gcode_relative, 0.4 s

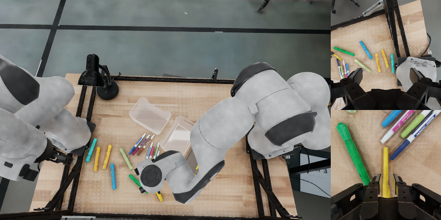R -222 67 36, 0 0 -100, 52 -86 0, 22. L -173 383 351, 0 0 -100, 28 96 0, 85. Camera -305 37 1043, 42 -1 -91, 2 -100 2

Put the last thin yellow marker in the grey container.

T1 G91 G1 X-0.3 Y-0.3 Z-8.9
